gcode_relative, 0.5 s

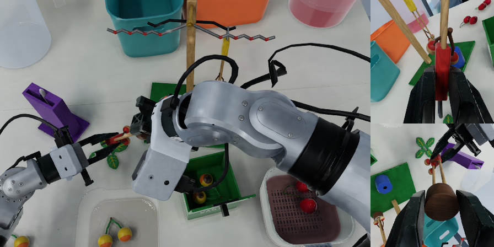R 284 6 264, 30 47 -83, 22 82 53, 31. L 335 75 138, 44 -89 -13, -81 -33 -48, 12. Camera 80 -32 682, 45 -4 -89, -9 -100 0

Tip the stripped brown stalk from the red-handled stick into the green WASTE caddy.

T1 G91 G1 X-5.6 Y-7.9 Z14.0 A0.1 B-0.1 C0.0 S12.3
T2 G91 G1 X-0.5 Y0.4 Z0.1 A2.7 B0.5 C1.0 S0.0
